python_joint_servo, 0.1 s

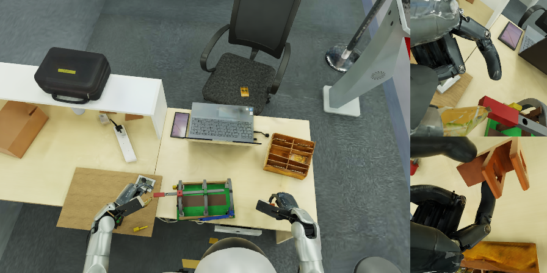R joints -14 -16 5 -97 48 40 11, 376 -249 79, 0 38 -92, 100 4 1, 21, tips 28 112 124, 18 141 134, 2 107 74, -19 110 78, -39 109 74. L joints -8 23 3 -93 -14 -29 -17, 374 270 193, 9 -86 -50, -100 -8 -4, 33, tips 55 -110 116, 59 -150 129, 28 -105 68, 7 -114 72, -12 -119 68. Camera 74 43 1320, 46 1 -89, 5 -100 1
right.servo_j([-0.237, -0.283, 0.083, -1.694, 0.836, 0.692, 0.188])
right.gripper.move(0.021)
right.move_thumb(0.028, 0.112, 0.124)
right.move_index(0.018, 0.141, 0.134)
right.move_middle(0.002, 0.107, 0.074)
right.move_ring(-0.019, 0.110, 0.078)
right.move_little(-0.039, 0.109, 0.074)
left.servo_j([-0.147, 0.402, 0.056, -1.617, -0.236, -0.511, -0.303])
left.gripper.move(0.033)
left.move_thumb(0.055, -0.110, 0.116)
left.move_index(0.059, -0.150, 0.129)
left.move_middle(0.028, -0.105, 0.068)
left.move_ring(0.007, -0.114, 0.072)
left.move_little(-0.012, -0.119, 0.068)

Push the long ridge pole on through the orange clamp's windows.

right.servo_j([-0.298, -0.222, 0.142, -1.659, 0.863, 0.693, 0.218])
right.gripper.move(0.000)
right.move_index(0.018, 0.140, 0.134)
left.servo_j([-0.131, 0.368, 0.054, -1.587, -0.268, -0.458, -0.320])
left.gripper.move(0.030)
